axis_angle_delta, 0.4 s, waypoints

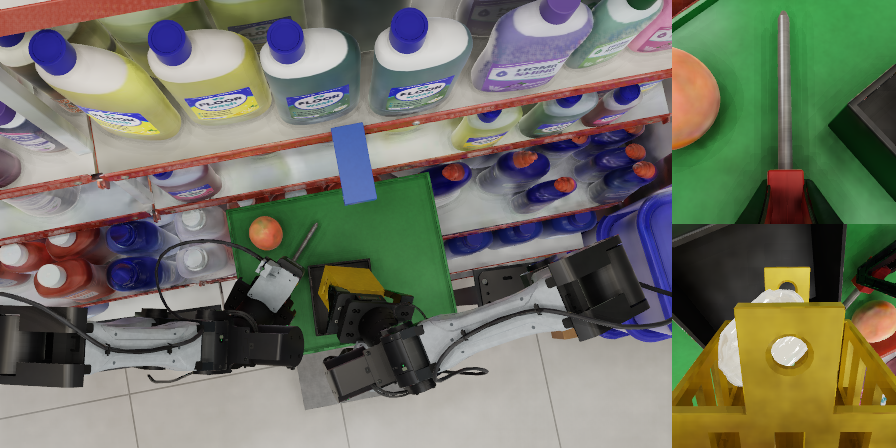R 24 -11 91, 53 24 -81, 17 91 38, 74. L 64 104 5, 51 -42 -75, -63 -78 0, 16. Camera -4 23 1370, 11 -1 -99, -13 -99 0

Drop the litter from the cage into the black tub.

right position: -0.7 1.1 -0.8; rotation: -0.24 -0.97 -0.12 17.8; gripper: 3.3
left position: 0.0 0.3 -1.0; rotation: 0.98 0.01 -0.21 0.9; gripper: 0.0
